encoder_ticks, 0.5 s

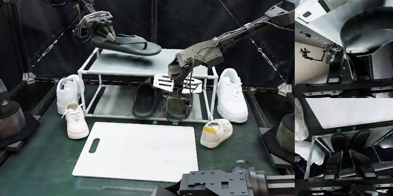R joints 2 6 20 -41 62 -67, 120 -85 118, 56 9 -82, -1 99 11, 23. L joints 60 4 1 -49 86 -94, 251 143 277, -35 -67 -65, 92 -39 -9, 7. Camera -745 -72 582, 88 8 -48, 9 -100 1
2068,2118,2277,1583,2758,1285,23,2734,2096,2054,1488,3022,977,7

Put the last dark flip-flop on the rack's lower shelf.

2068,2118,2277,1583,2758,1285,24,2733,2102,2041,1487,3040,987,0
